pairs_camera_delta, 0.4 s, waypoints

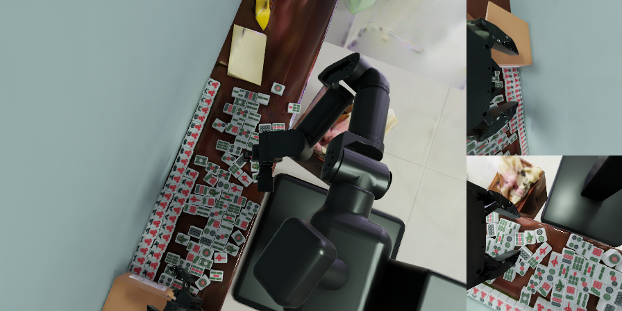R 101 14 1439, 0 15 99, -100 -2 1, 58. L -226 371 1178, -72 -31 62, 49 -86 13, 82. Camera 1489, 0 -15 -99

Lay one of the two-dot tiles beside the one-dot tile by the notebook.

R: position x=-9 y=+39 z=+15 rotation rx=-0.1 ry=-0.6 rz=-2.0 grip=+1
